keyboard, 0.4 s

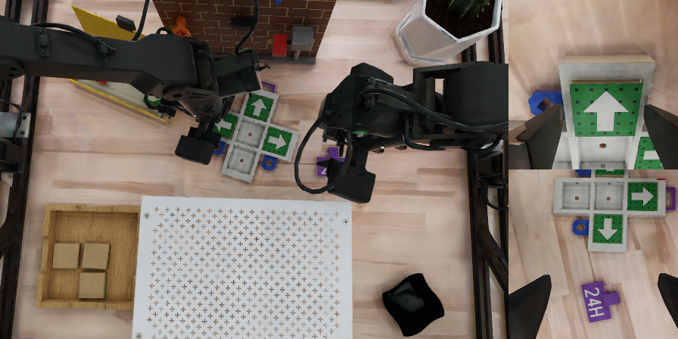R 117 590 131, -43 90 6, 24 5 97, 75. L -61 713 191, 18 98 -6, 30 1 95, 54. Camera 742, 0 99 14, 100 0 0

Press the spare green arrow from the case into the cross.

L> d4 r11 x1
